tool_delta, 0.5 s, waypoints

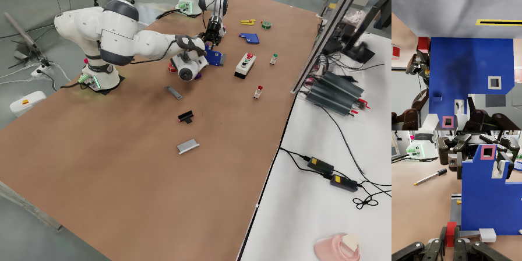R 71 831 1176, 23 38 90, 97 -1 -24, 14. L 121 746 1201, -22 23 -95, 97 1 -23, 55. Camera 863, 5 80 60, 100 -6 0

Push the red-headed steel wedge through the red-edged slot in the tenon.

R500506500501499500486 L500500500500500500459
